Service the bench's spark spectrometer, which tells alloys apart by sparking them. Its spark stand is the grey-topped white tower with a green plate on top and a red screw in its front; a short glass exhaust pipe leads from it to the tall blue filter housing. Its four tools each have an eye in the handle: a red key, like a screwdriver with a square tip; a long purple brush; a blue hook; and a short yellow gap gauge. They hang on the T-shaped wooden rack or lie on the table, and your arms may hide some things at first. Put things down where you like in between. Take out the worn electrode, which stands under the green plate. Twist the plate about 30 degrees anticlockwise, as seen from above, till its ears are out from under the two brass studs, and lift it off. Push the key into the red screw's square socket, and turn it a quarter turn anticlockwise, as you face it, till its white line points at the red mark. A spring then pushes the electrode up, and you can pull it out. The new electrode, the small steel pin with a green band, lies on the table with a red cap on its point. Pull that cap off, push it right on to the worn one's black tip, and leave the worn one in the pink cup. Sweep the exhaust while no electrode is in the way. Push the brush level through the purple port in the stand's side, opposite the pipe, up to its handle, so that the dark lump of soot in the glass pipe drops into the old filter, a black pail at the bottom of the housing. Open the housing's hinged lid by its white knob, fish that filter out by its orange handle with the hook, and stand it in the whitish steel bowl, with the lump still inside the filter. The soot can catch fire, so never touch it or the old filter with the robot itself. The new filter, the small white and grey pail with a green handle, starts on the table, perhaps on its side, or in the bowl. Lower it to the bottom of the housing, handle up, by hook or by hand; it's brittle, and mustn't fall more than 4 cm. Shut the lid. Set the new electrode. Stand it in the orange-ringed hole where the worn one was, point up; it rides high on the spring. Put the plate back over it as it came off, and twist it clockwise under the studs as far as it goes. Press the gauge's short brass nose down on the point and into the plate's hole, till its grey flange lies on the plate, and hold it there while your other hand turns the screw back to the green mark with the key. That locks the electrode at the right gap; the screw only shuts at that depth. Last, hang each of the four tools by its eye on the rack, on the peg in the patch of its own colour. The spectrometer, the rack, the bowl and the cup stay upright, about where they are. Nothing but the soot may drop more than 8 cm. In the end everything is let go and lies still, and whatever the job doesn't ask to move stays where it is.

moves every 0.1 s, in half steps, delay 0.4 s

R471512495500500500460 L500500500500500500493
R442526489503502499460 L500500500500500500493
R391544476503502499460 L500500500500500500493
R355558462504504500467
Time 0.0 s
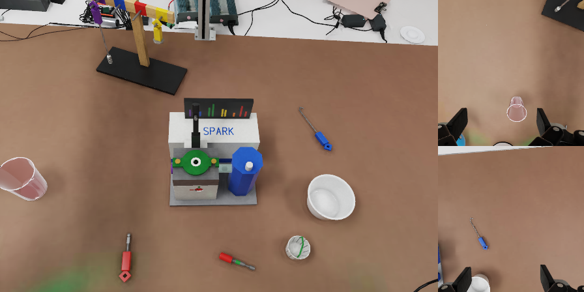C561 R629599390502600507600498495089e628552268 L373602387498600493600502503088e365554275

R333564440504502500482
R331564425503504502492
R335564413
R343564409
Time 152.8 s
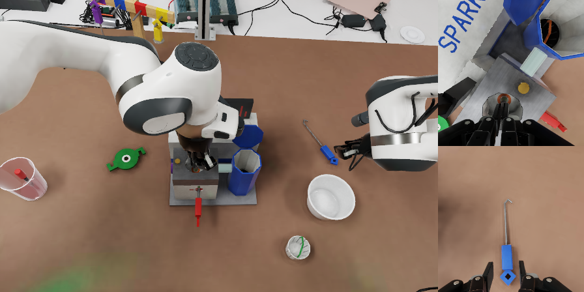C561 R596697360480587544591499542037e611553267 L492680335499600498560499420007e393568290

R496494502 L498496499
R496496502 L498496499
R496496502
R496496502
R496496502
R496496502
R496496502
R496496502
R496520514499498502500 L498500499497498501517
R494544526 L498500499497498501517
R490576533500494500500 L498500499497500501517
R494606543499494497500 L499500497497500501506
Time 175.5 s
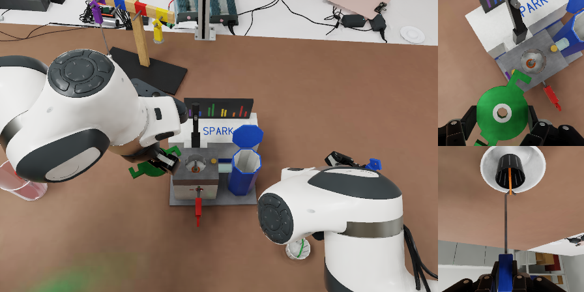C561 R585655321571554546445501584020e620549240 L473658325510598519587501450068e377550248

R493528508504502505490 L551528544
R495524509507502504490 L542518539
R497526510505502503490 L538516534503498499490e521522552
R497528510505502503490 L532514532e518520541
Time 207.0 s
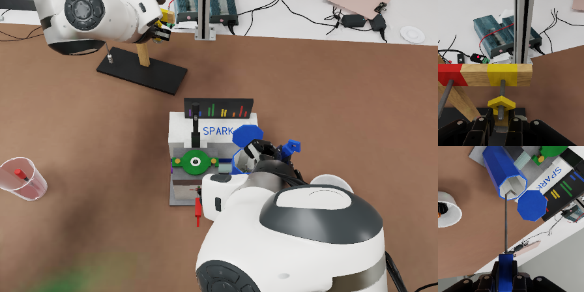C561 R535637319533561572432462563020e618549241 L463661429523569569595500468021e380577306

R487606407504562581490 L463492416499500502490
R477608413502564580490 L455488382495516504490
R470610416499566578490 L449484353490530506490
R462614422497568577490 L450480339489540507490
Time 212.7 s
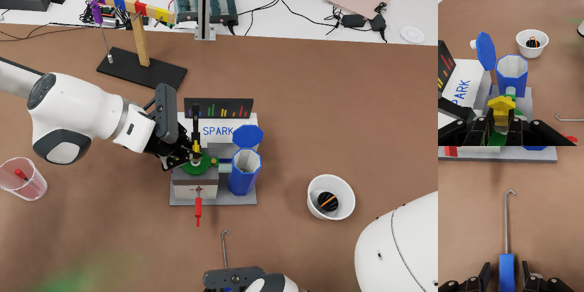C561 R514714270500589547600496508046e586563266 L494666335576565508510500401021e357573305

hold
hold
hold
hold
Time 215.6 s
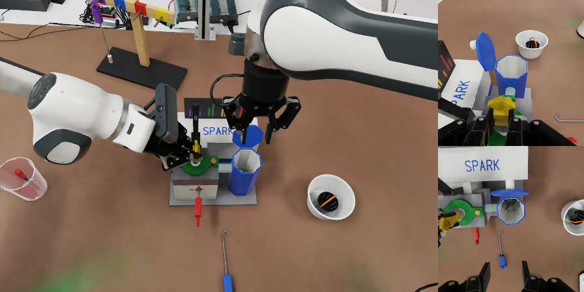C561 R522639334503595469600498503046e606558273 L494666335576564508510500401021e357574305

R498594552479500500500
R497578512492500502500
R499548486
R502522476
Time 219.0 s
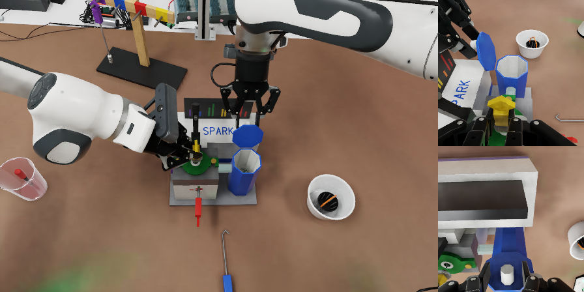C561 R522665353502585448600500504046e596580301 L494666335576565508510500401021e357573305

R501502503501500498460
R501502503501500498473
R499502502500500500484
R499502502500500500484
R499502502500500500484
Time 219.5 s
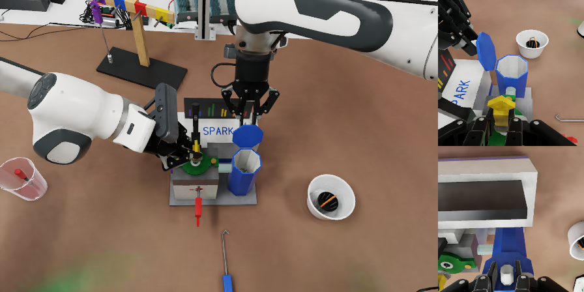C561 R523665353503585448600500504022e596580301 L494666335576565508510500401021e357573305

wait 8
R503500495514498499490
R509498489528498500490
R510494476544498500490
R510490462556498500490
R510488448561496498490
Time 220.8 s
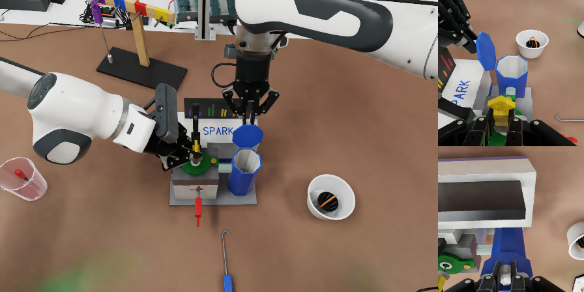C561 R523665353503585448600499504017e596579300 L494666335576565508510500401021e357573305

R509490436561498498490
R511496430561500498490
R510504423557500498490
R511514418554500499490
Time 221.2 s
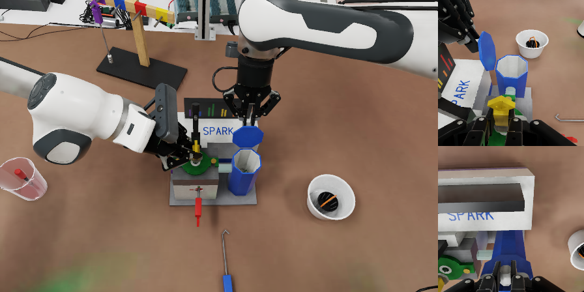C561 R523664352501594467600500505017e601568289 L494666335576565508510500401021e357573305

R511522414551500500490
R512534412548502500490
R513544410547502499490
R512558412547502499490
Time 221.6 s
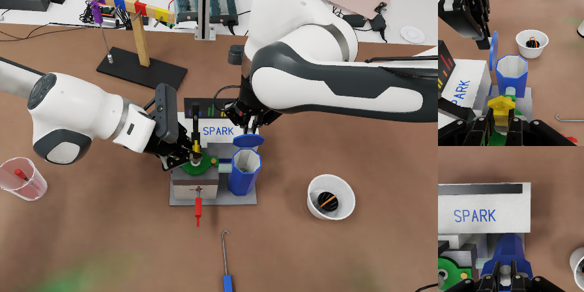C561 R523663348501600495600499505017e606557274 L494666335576565508510500401021e357573305

R513568417545502498490
R508586423541502501490
R503596435534502501490
R502594448522502501490
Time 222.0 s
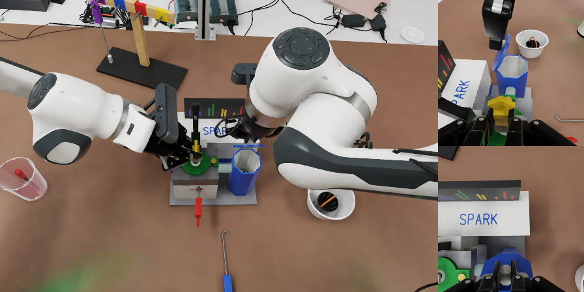C561 R523663343499596529600499505017e612551259 L494666335576565508510500401021e357573305

R503590467521502500490
R500500500500500500490
hold
hold
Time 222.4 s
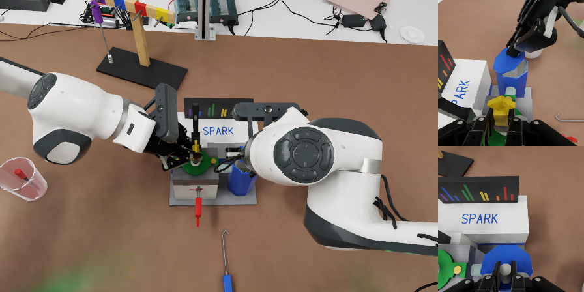C561 R524668335499587550600498505017e614550254 L494666335576565508510500401021e357573305

hold
R500498500493500500490
R502498501490502501490
R501502498483502502490
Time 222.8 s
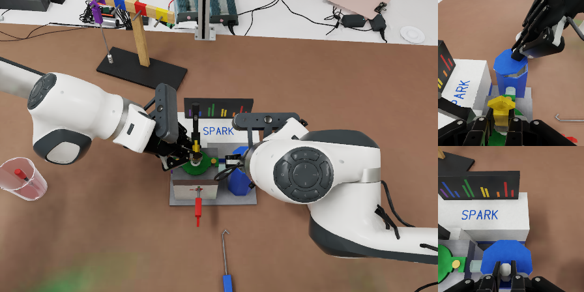C561 R524668335499586551600498506017e614550253 L494666335576565508510500401021e357573305

R500504496476502502490
R501506494471504502490
R502508489469504501490
R502514485475504499490
R504518481479504500490
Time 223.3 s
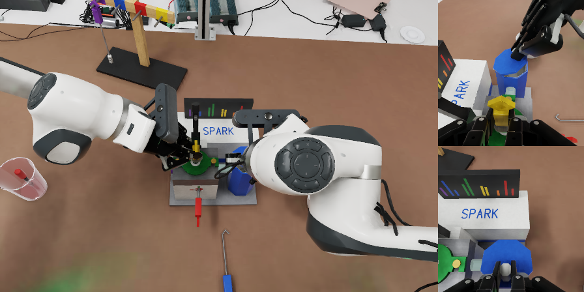C561 R524668335498589546600499506017e615550253 L494666335576565508510500401021e357573305

R503528479496504500490
R500536477507504500490
R501544475516504500490
R501550475522504501490
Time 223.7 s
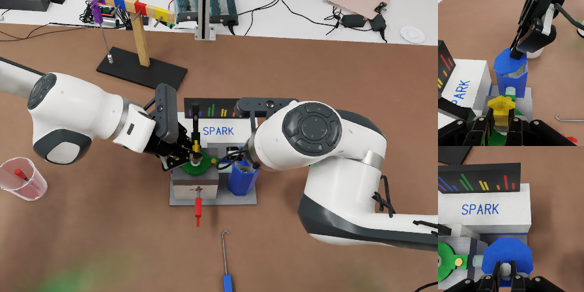C561 R523668335496593537600502506017e615550254 L494666335576565508510500401021e357573305

R500544479515504502490
R501546482511506502490
R504544486511506502490
R503544488512506500490
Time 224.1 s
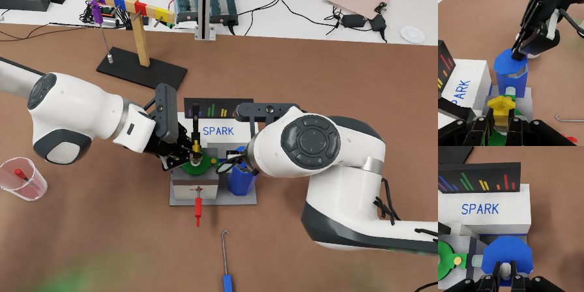C561 R523669334496589545600501506017e615550254 L494666335576565508510500401021e357573305

R503544490510508499490
R505542491507508500490
R506540494507508500490
R505540496505508499490
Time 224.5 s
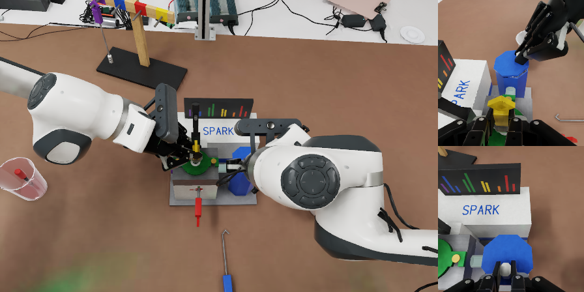C561 R524671333496585553600501507017e614550253 L494666335576565508510500401021e357573305

R505536496503506499490
R505532496498506499490
R505532496497506498490
R505532496497506498490
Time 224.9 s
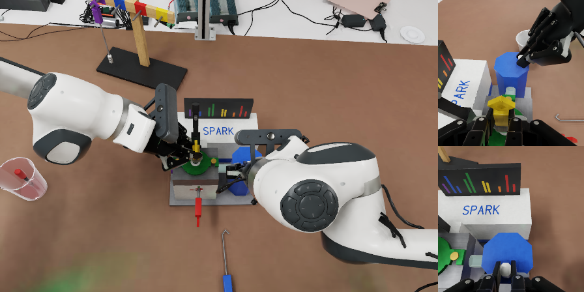C561 R524673332495582557600501507017e614550254 L494666335576565508510500401021e357573305

R505532496497506498490
R505532496497506498490
R505532496497506498490
R505532496497506498490
R505532496497506498490
R505532496497506498490
R508516498486506496530 L498506499497498501490
R512500500472506496530 L497512498496496500490
R511486497462506494530 L498516496494494499490
R509470501461504496519 L500518496494494499490
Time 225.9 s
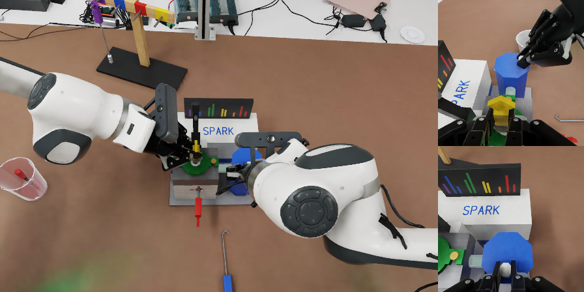C561 R523673332495581558600501507017e614550254 L494666335576565508510500401021e357573305

R502426485478502494507 L503514495496494500490
R494384466493500492500 L505508496
R458372434518494478500 L505504496
R424376407535490467500 L501504498
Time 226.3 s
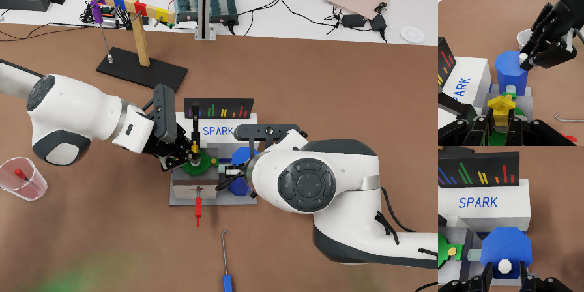C561 R524674330497589546600501505043e614550254 L493667335576564508512498401021e357574305

R394426388547486455500 L501504498
R376474386552486450500 L500504500
R375534413545488450500 L500504500
R375580441537492452500 L500504500
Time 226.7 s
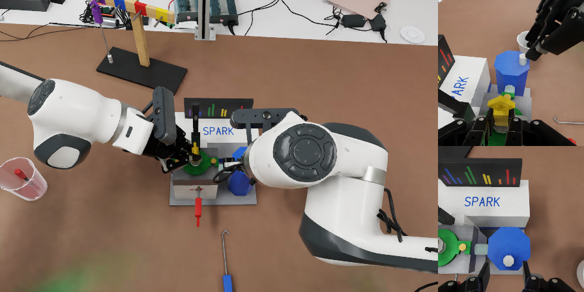C561 R522663327502590543600494508047e615550250 L494668335577563508513497401021e358574306

R386612473530496457500 L500504500
R398624489528500461500 L500504500
R416620497526502464500 L499504497
R430606501526502467500 L499504497
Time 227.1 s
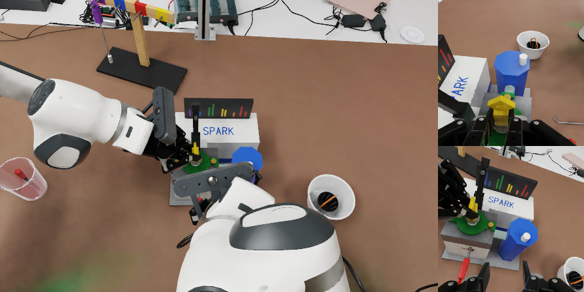C561 R509656307517572567593465515047e605553251 L494668335577563508513497401021e358574306

R445584503526502471500 L499504497
R454566503525502477500 L498504499
R463548504522504483500 L498506499
R469538505520504486500 L498506499
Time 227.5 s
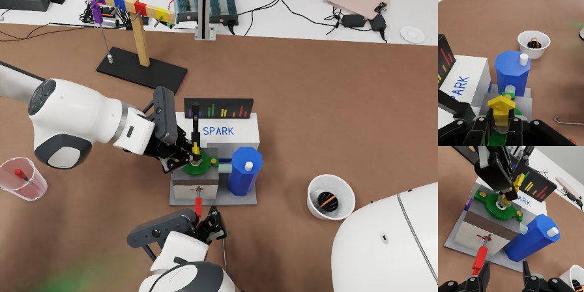C561 R498675302527558577581443514047e580568263 L494668335577564509514497401021e359573305

R477518508517504491500 L498506499
R481502510514504496500 L498504499
R482490511510504499500 L498504499
R484482512509502501500 L498504499
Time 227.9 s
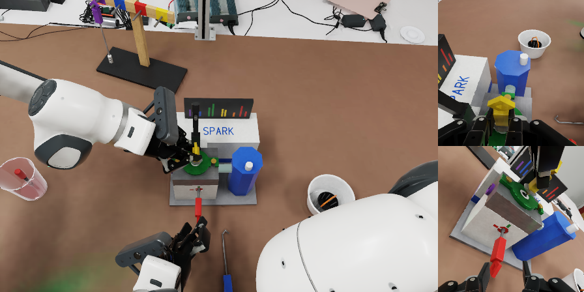C561 R493689301534547582572431509047e564583264 L494668335576564509514497401021e360572304

R487480511509502501500 L498504499
R490480510510502499500 L498504499
R490482510510502499500 L499504497
R490482510510502499500
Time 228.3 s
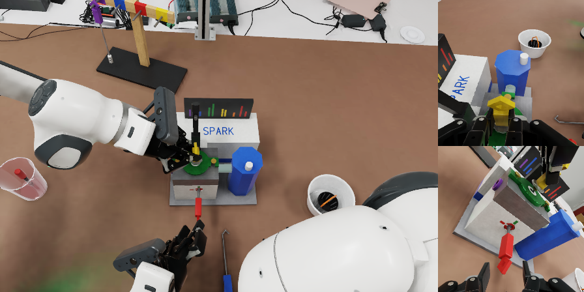C561 R492692301535544582571430508047e561587263 L494668335576564509514497401021e360572304

R488484509509502501500
R488484509509502501500
R488484509509502501500
R488484509509502501500
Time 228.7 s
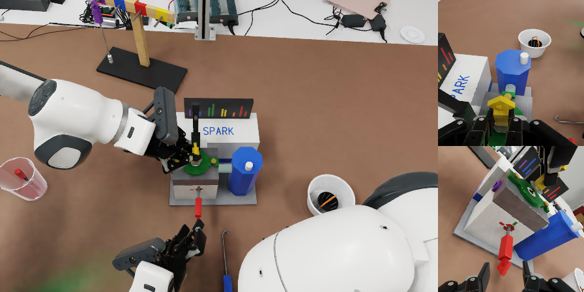C561 R492691301535544583571430507047e561588263 L494668335576564509514497401021e360572304

R488484509509502501500
R490488506507502500500
R492496502
R495502501
R499502502
hold
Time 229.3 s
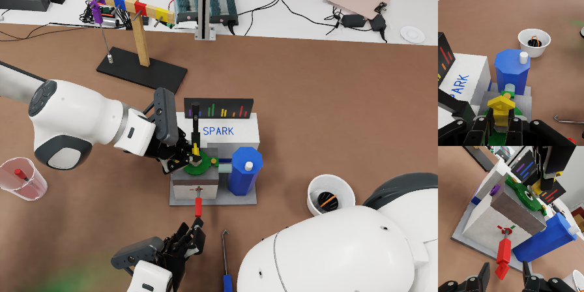C561 R492690302535542583571430505047e561588263 L494668335576564509514497401021e360572304

hold
hold
hold
L500502500
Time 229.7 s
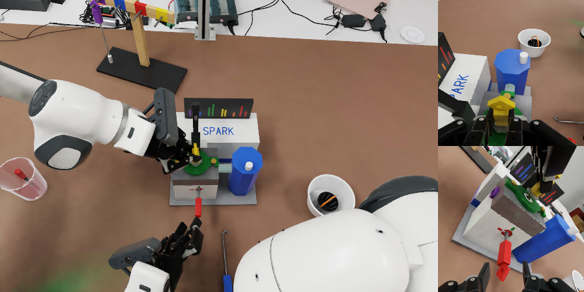C561 R491689302536541584571430504047e560589263 L494668335576564509514497401021e360572304

L502504501498502499490
L502506501e496512511
L502508501
L502510501
L502512501
L503510499
L503506499
L503504499
L503504499
L503504499
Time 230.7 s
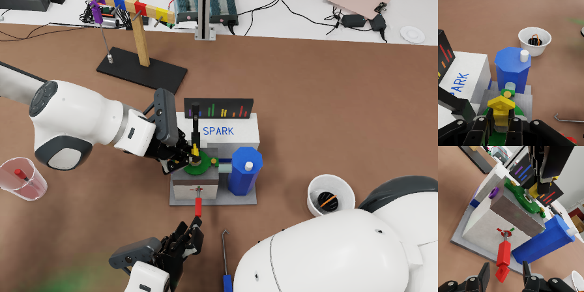C561 R491689302536541584571430504047e560589263 L493669335576565509514497401021e360573304

L503504499
L503504499
L503504499
L503504499
L503504499
L503504499
L503504499
L502504501
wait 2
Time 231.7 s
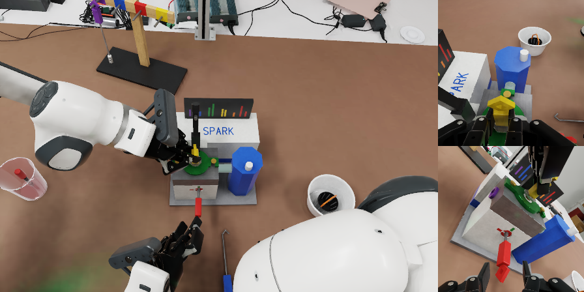C561 R491689302536541584571430504047e560589263 L493669335576565509514497401021e360573305

hold
L503496499
L502496501
L502496501
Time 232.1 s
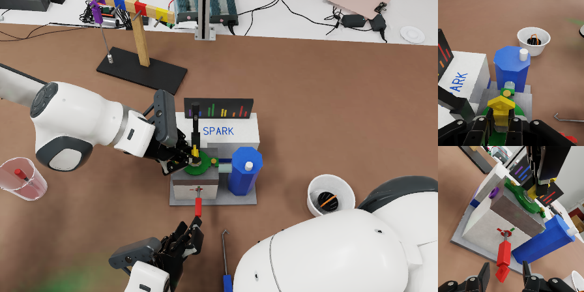C561 R491689302536541584571430504047e560589263 L493670335576564508513496401021e360574306

L502496501
L502496501
L502496501
L502496501
L502496501
L502496501
R496502502501498491510 L503500499
R494504503503498483510 L503506499
R487510506503498467509 L501508498
R484514507502500457500 L499512497
R482520508502500448500 L497516498
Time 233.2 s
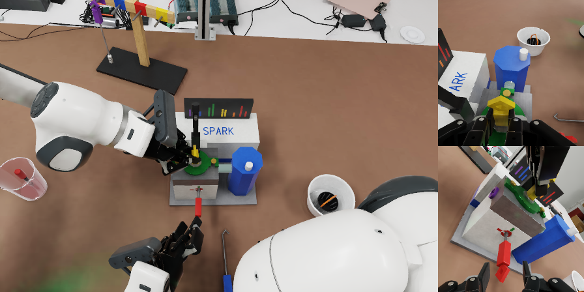C561 R491689302536541584571429504047e560590262 L493670335576564508513496401021e360574306

R482524511503500446500 L495520497
R484526512502500445500 L494520499
R488524512502502445500 L494520499
R494520515502502445500 L494520499
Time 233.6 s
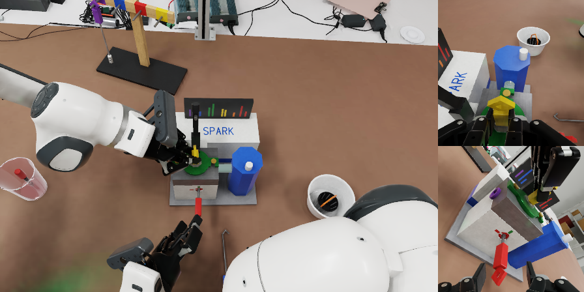C561 R491689303542532585557418503057e556597260 L493671335576564508513496401021e360574306

R495518516501502447500 L492522498
R500516521500502449500 L492522498
R504514525500502449500 L492522498
R509508533499500462500 L492522498
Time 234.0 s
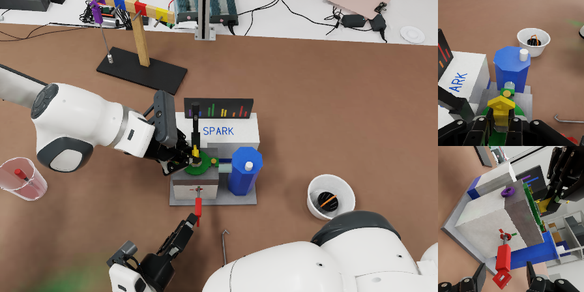C561 R490693305549517586531405501057e550610256 L494671335577563508513496401021e360574306

R511504537498498476500 L492522498
R512498535496498486500 L492522498
R509492528495498493500 L492522498
R508492526494496494500 L492522498
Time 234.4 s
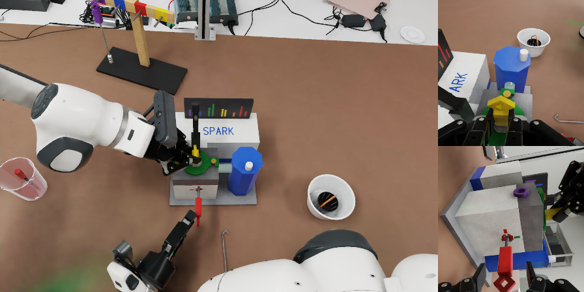C561 R492695309552503585507400500057e548621254 L494671335577563508513496401021e360574306

R508492526495496497500 L492522498
R508494526495494497500 L492522498
R510494527494494499500 L492522498
R508494523494492499500 L492522498
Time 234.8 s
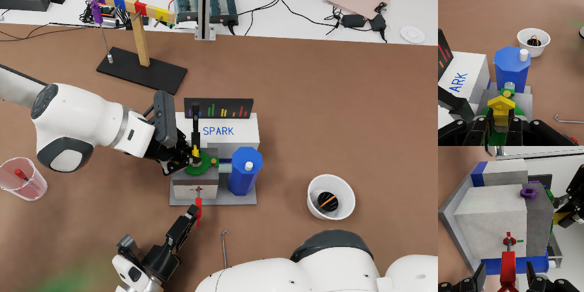C561 R494696312553501585503400499057e548623255 L494671335577563508513496401021e360574306

R505490512496494500500 L492522498
R503486502497496498500 L492522498
R500488500 L492522498
R501488498 L492522498
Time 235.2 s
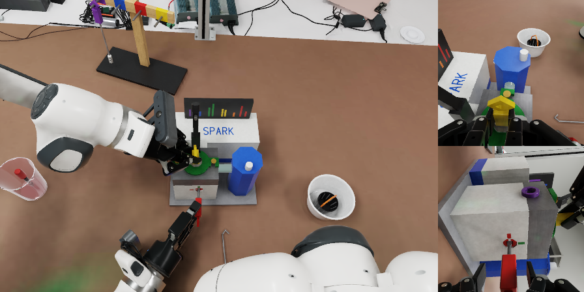C561 R495697314554500584502400499057e548623256 L494671335577563508513496401021e360574306

R503488499 L492522498
R502488501 L492522498
R502488501 L492522498
R502488501 L492522498
R502488501 L492522498
R502488501 L492522498
R502488501 L492522498
R502492501 L492522498
L492522498
R503504502 L492522498
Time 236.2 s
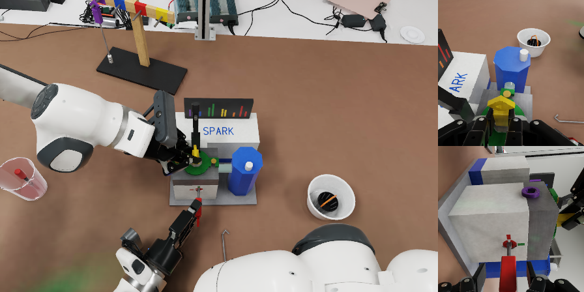C561 R495696315553500585502400499057e548622256 L494671335577563508513496401021e360574306

R505510503 L492522498
R504512505 L492522498
R504512505 L492522498
R501510505 L492522498
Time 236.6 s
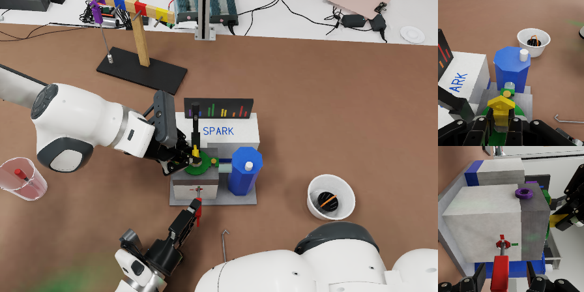C561 R495694315552500585501400500057e548620256 L494671335577563508513496401021e360574306

R501510505 L492522498
R501510505 L492522498
R501510505 L492522498
R501510505 L492522498
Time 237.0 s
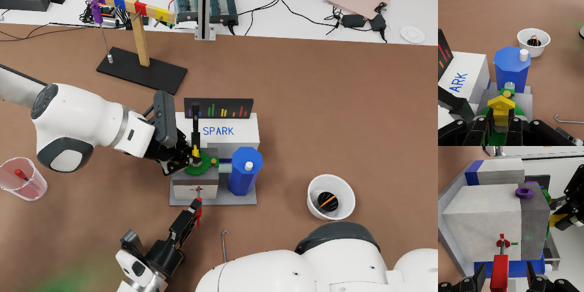C561 R495694315552500586500400500057e548619256 L494671335577563508513496401021e360574306

R502508504 L492522498
R503506502 L492522498
R503506499 L492520498
R504504498 L492522498
R504504498 L492522498
R504504498 L492522498
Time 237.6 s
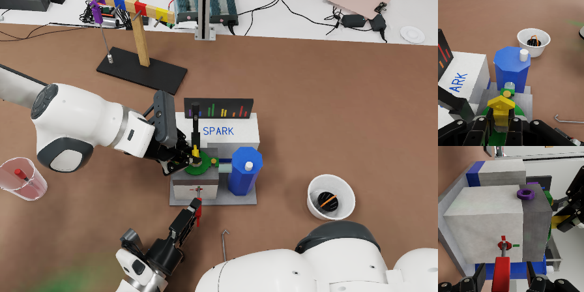C561 R495694315552501586501400500057e548619257 L494671335577563508513496401021e360574306

R504504498500502500460 L492522498
R504504498500502500460 L492522498
R502504497500502500460 L492522498
R502504497500502500462 L492520498
R503504495500502500477 L492522498
